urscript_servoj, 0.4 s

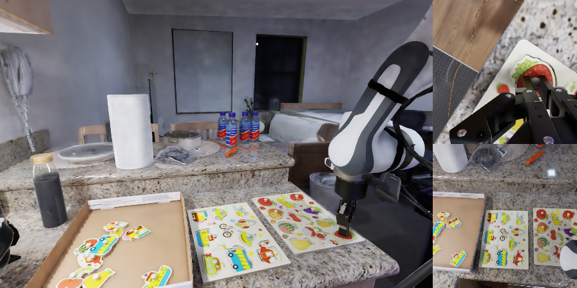R joints -10 -8 -16 -166 -8 159 -37, 319 -143 22, 0 -1 -100, -36 93 -1, 12. Camera 10 421 413, 87 -43 -25, -44 -90 0
servoj([-0.1670, -0.1310, -0.2720, -2.8889, -0.1422, 2.7748, -0.6485])
rq_move(220)

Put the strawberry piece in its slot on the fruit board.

servoj([-0.1611, -0.1175, -0.2758, -2.8891, -0.1267, 2.7852, -0.6587])
rq_move(179)
